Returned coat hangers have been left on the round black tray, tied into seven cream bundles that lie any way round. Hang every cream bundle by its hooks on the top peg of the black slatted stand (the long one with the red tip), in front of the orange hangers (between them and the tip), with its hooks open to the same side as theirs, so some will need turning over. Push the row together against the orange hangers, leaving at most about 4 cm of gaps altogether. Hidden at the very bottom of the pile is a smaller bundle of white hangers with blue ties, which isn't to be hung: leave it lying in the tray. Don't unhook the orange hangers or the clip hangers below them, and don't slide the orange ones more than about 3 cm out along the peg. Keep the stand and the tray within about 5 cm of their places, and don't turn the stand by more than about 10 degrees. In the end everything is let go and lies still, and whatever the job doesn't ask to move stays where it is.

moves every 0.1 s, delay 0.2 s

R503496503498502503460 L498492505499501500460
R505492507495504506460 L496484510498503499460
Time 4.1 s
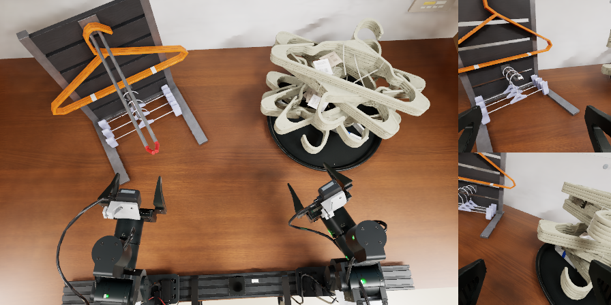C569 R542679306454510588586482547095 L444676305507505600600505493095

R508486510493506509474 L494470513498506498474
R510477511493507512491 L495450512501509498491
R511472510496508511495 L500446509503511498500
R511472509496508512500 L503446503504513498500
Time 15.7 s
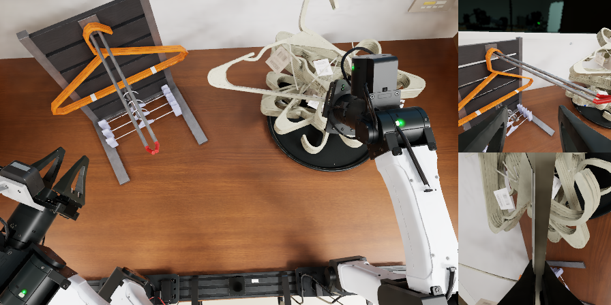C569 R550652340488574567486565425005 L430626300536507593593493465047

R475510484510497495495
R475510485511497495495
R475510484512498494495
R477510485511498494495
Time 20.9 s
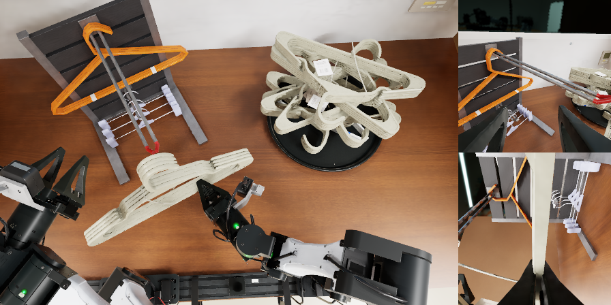C569 R480676302436500577500600500005 L430626300536507593593493465047

R495501504499498502495
R495501506499498502495
R495501503498498502495
R495501503498498502495
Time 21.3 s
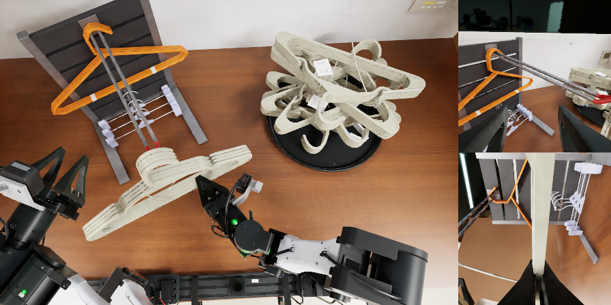C569 R479676304436499577499600500005 L430626300536507593593493465047

R495500504498498502495
R495502505
R496501503
R495502503
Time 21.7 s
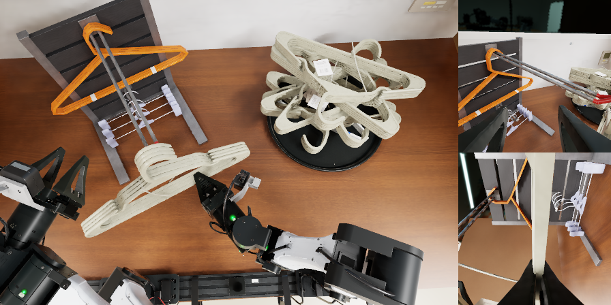C569 R478676306436499577498600500005 L430626300536507593593493465047

R495502504
R494502506
R495502503
R495502503
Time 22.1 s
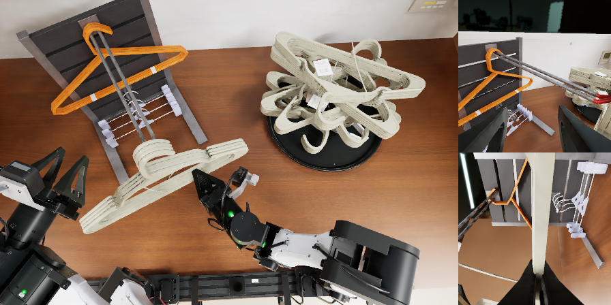C569 R477676308436499577498600500005 L430626300536507593593493465047

R495503504
R494503506
R496503503
R495504503
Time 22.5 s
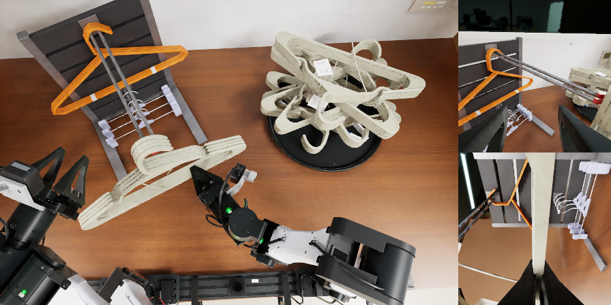C569 R475675310436498577498600500005 L430626300536507593593493465047

R495504504
R494503506
R496503503
R496503503
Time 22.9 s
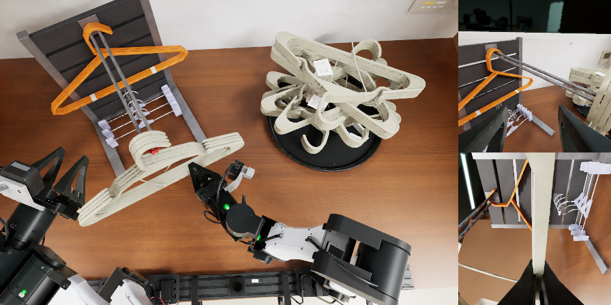C569 R474675312436498577497600500005 L430626300536507593593493465047

R495504504
R494504506
R495504503
R497504501
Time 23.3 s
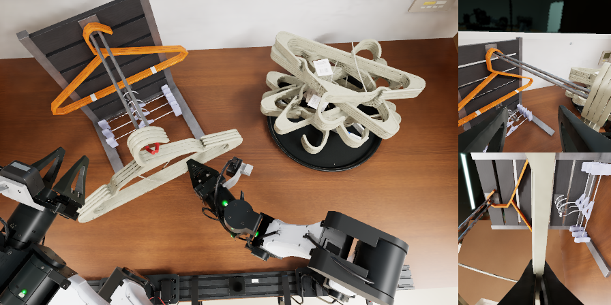C569 R473675314436498577497600500005 L430626300536507593593493465047

R498504499
R498504499
R498504499
R498504499
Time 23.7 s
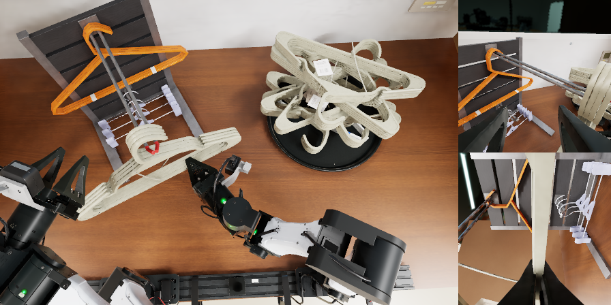C569 R473675315436498577497600500005 L430626300536507593593493465047

R499503499
R499502499
hold
hold
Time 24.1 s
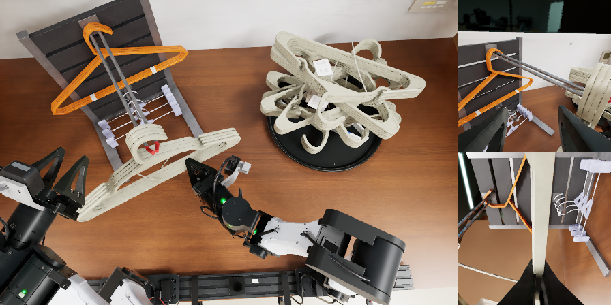C569 R472676315435499576497600499005 L430626300536507593593493465047

hold
hold
R495501510
R489501521
R484502531
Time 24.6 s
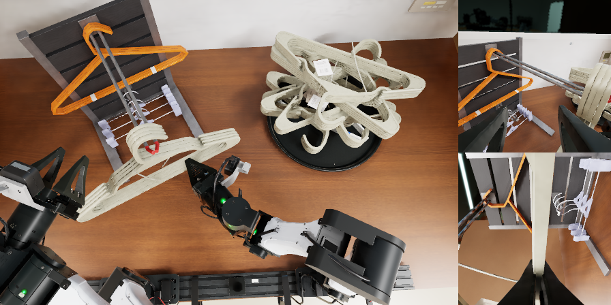C569 R472676315435499576497600498005 L430626300536507593593493465047

R482502535
R484502527
R484502527
R482503530
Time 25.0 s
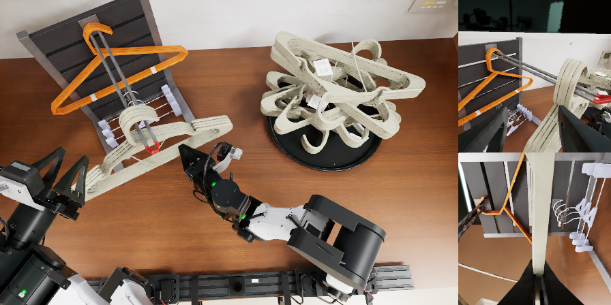C569 R467677326436500577497600498005 L430626300536507593593493465047

R482503531
R482504532
R481503532
R482502531
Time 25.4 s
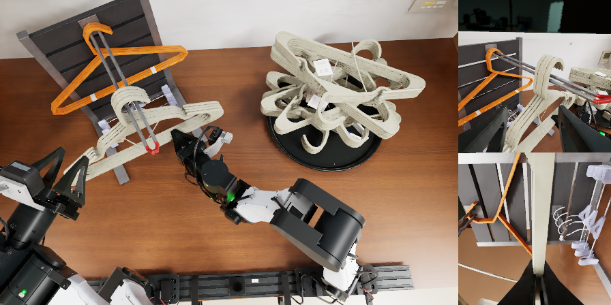C569 R461679337436500577497600497005 L430626300536507593593493465047

R483502532
R482503533
R482502531
R482503532
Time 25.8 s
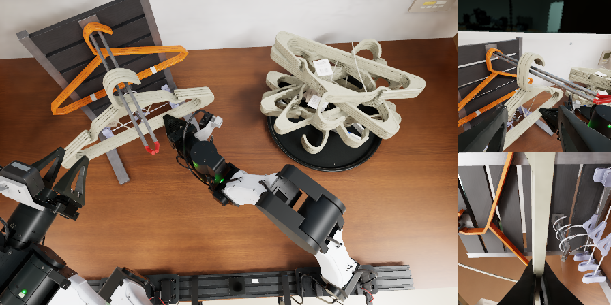C569 R455681348436501577498600497005 L430626300536507593593493465047

R481503534
R483502532
R484503532
R484502531
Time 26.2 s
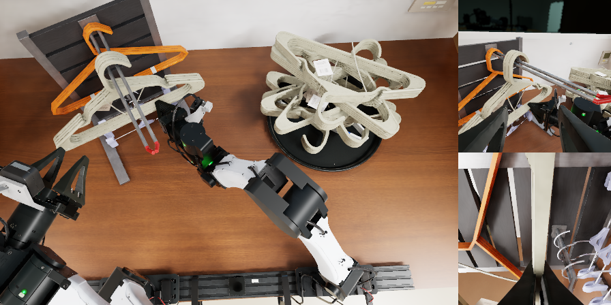C569 R449683360436501576498600497005 L430626300536507593593493465047

R486501525
R489504521
R491505518
R492506515
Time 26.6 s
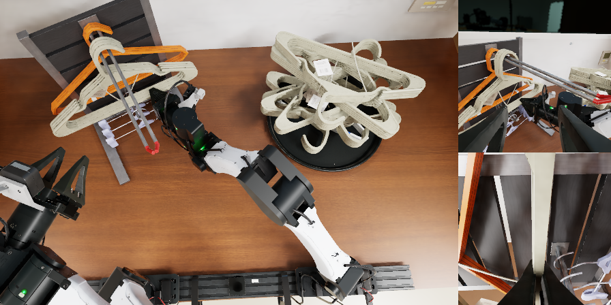C569 R444685369435501576498600497005 L430626300536507593593493465047

R495506513
R496505511
R497505510
R498505509
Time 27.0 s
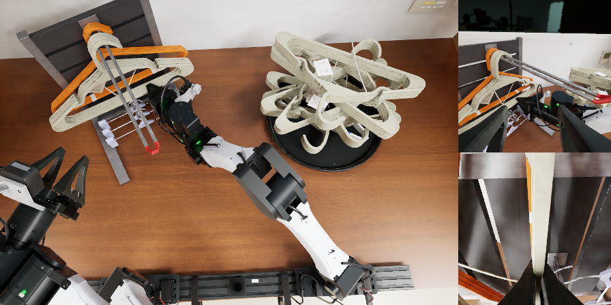C569 R441687375435500576497600497005 L430626300536507593593493465047

R498505509
R498505510
R499505510
R499505509
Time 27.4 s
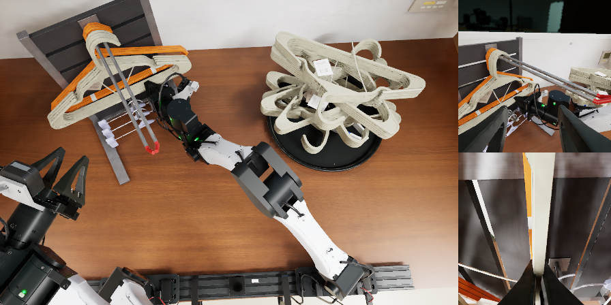C569 R439687377434499576496600498005 L430626300536507593593493465047

R500506507
R502505505
R503506503
R503505503
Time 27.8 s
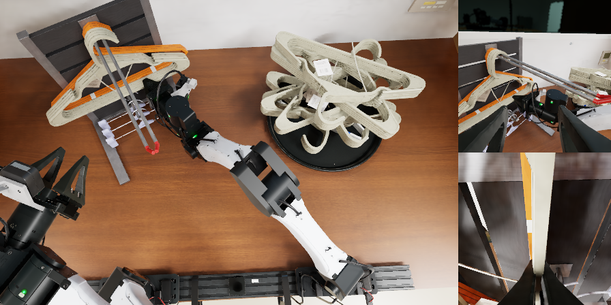C569 R438687379434499575496600498005 L430626300536507593593493465047

R503506503
R503505503
R503505503
R503505503
R502505502
R502505502
R502505502
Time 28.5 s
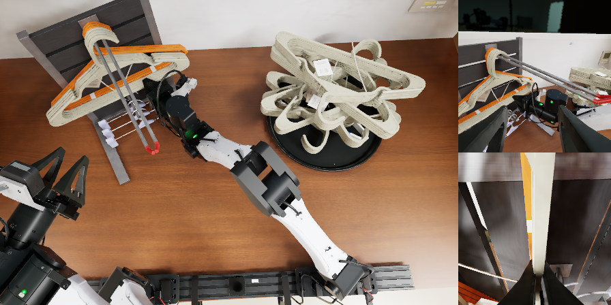C569 R438687379434499575496600498005 L430626300536507593593493465047

R502505502
R502505502
R502505502
R502505502
R502504502
R502502501500501499540
R501501501500500500540
R500498499500500500525
R494494494
R491492491501497501500
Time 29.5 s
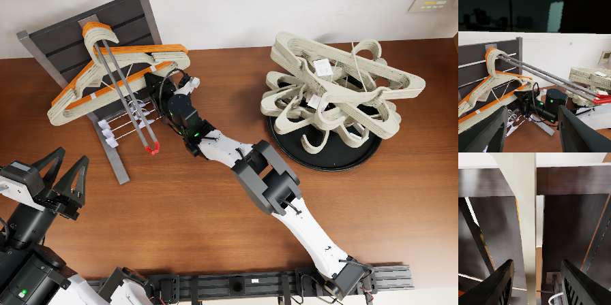C569 R440689381436500577496600497044 L430626300536507593593493465047

R490491490502497501500
R490491490502497501500
R490491490502497501500
R490491490502497501500
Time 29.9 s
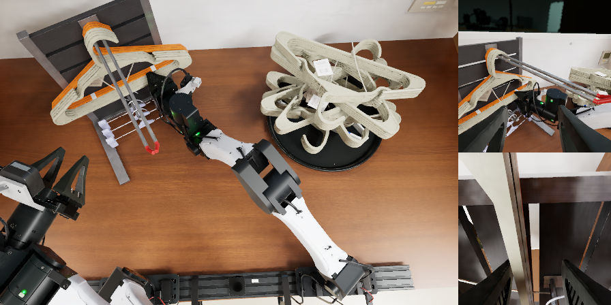C569 R441689382436501577497600496045 L430626300536507593593493465047

R492491492502497501500
R493491493502498501500
R493492493
R494493494
R496494496
R499494499
R501494500
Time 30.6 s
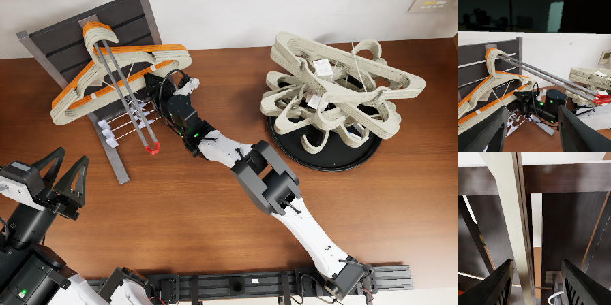C569 R439689381435500576496600497045 L430626300536507593593493465047

R501495500
R501495500
R501496500
R501496500
R501496500
R501496500
R501496500
R501496500
R501496500
R501497500
hold
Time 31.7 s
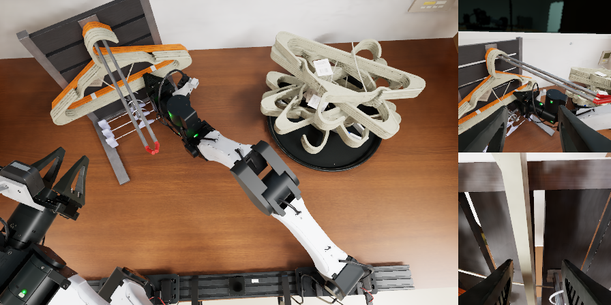C569 R439688380435499576496600498045 L430626300536507593593493465047

R501502500
R501503500
R501503500
R501503500
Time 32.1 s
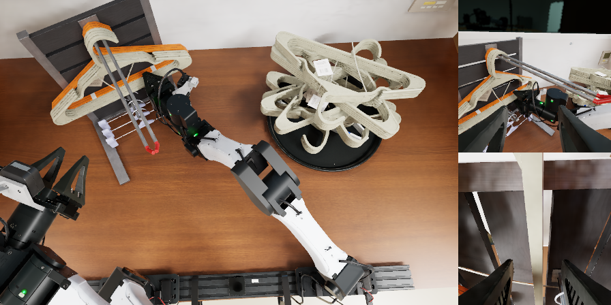C569 R439687380435498576496600498045 L430626300536507593593493465047

R501503501
R500502501
hold
R507502492
R514502482
R519501475499499498500
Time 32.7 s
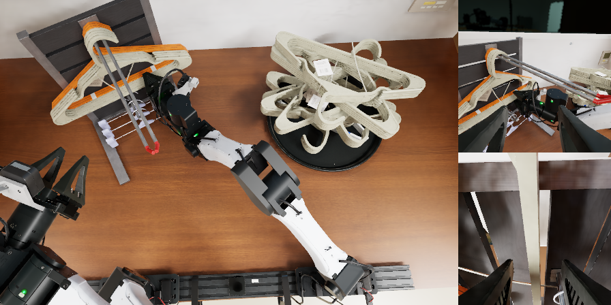C569 R440687380435499576496600498045 L430626300536507593593493465047

R519497472
R519493475501497493500
R518492478502495488500
R522487484504492482500
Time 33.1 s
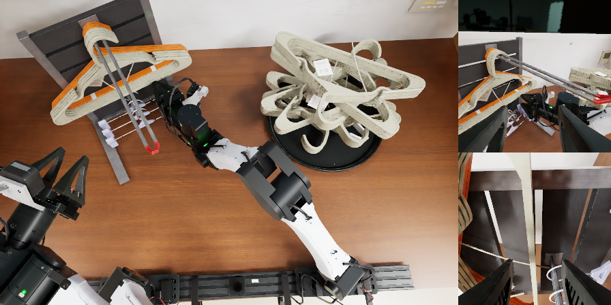C569 R446688373435500576497600497045 L430626300536507593593493465047

R526484488505491479500
R533478493507490477500
R537475495507490477500
R539473494508488476500
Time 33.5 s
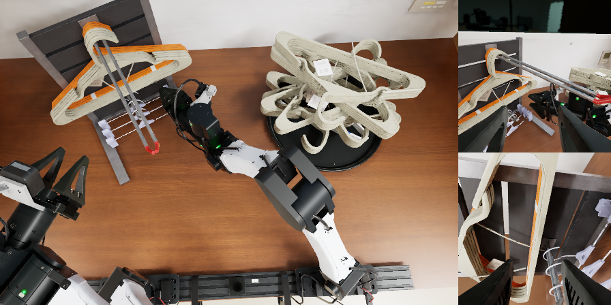C569 R453684366431510572513599498045 L430626300536507593593493465047

R539472494508487476500
R537475494508487478500
R534479494509488480500
R527485495508489483500
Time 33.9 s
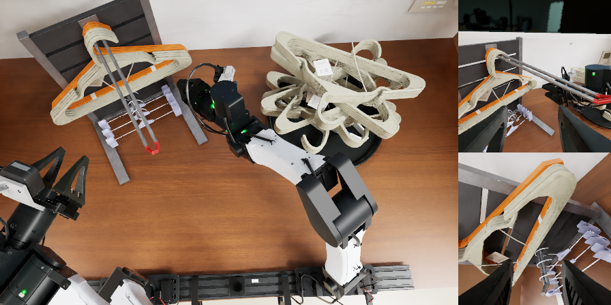C569 R470673365430527566540592505045 L430626300536507593593493465047

R528487496507490484500
R531487496506490484500
R531482499507490485500
R532477500509490486500
